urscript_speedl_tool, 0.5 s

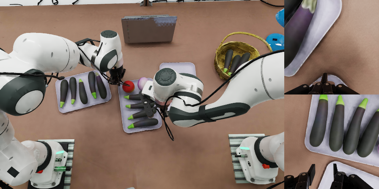R 91 909 238, 4 100 -4, -37 5 93, 39. L -142 995 407, -1 97 -24, 58 21 79, 0. Camera 1025, 0 95 32, 100 0 0

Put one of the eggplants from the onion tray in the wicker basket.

speedl(in_tool([0.115, -0.027, 0.010, -0.03, 0.04, 0.14]), a=5) # right
rq_move(139) # right
speedl(in_tool([0.001, -0.003, 0.007, 0.00, 0.00, 0.00]), a=5) # left
rq_move(255) # left
